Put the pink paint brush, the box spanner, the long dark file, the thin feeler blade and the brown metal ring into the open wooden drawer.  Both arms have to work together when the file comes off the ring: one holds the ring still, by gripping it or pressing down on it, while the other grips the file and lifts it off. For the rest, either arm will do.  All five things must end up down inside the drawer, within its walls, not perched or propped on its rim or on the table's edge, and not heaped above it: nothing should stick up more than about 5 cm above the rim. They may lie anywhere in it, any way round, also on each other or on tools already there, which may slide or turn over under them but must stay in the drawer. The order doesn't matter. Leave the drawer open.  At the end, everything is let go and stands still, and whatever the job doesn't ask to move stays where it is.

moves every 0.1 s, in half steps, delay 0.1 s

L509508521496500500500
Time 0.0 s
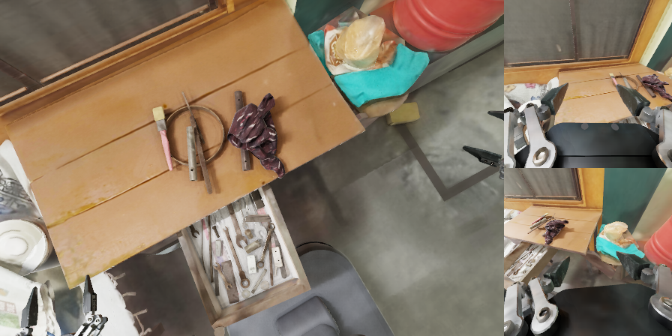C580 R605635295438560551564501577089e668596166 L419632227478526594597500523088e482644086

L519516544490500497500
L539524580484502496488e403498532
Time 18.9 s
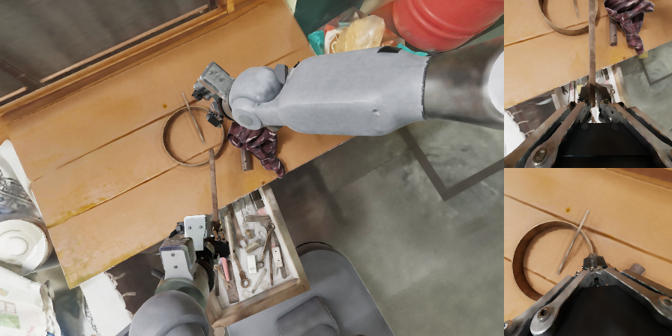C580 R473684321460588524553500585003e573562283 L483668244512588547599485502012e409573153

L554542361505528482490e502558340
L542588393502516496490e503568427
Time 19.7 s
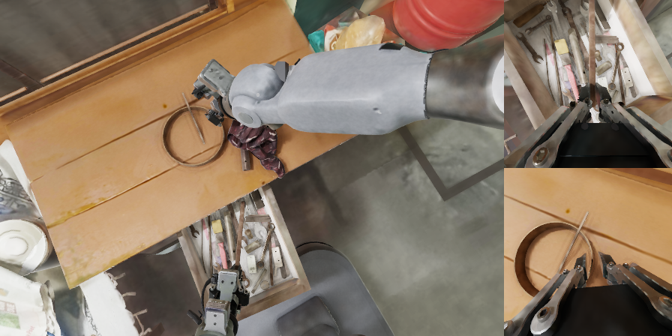C580 R473680321460589524553500585025e573558282 L491707221510588547599494489012e410599152

R487430486494516503500 L499548502
R481450476487532507500 L496524503
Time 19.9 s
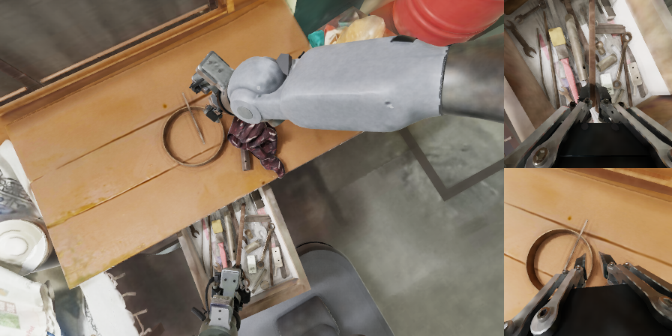C580 R472673320461589525558503581025e574555281 L491711222510588547599494490012e411602153

R480470478482548508500 L498510499
R481488472480550507500
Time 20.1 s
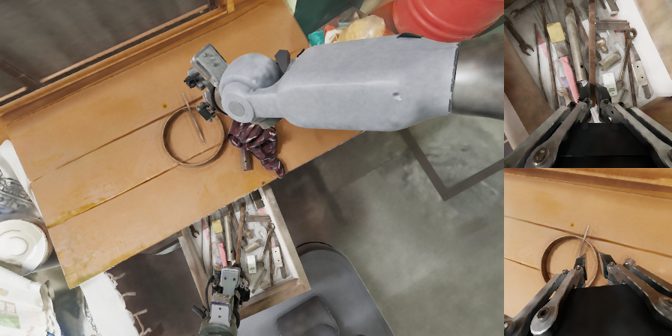C580 R471670318463589526572510569025e574554281 L491713221510588547599494490012e411603153

R478492470480548507500
R481494476485538508500e511550517
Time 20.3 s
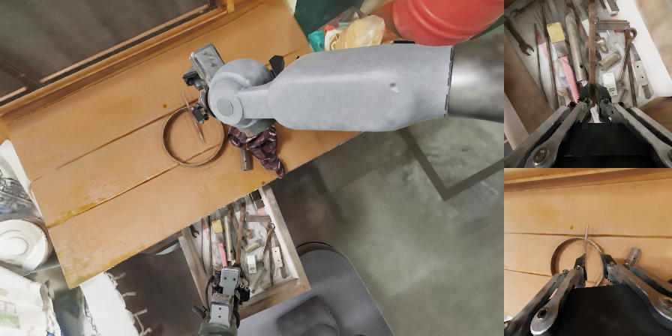C580 R469669316465590526583516554025e573556281 L491713221510588547599494490012e411603153

R484496483488528505500e519560519
R490502485490516506500
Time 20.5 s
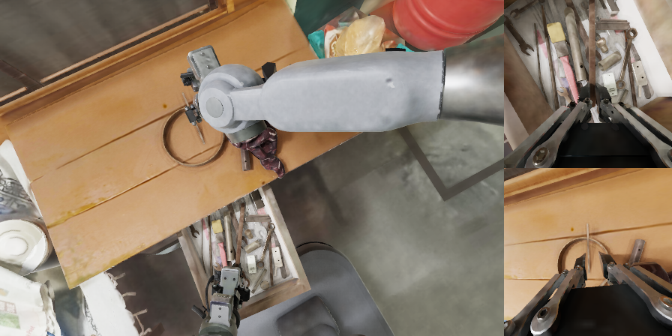C580 R468668315467591527588519545025e574560282 L491713221510588547599494490012e411603153

R493500492496504503500
hold
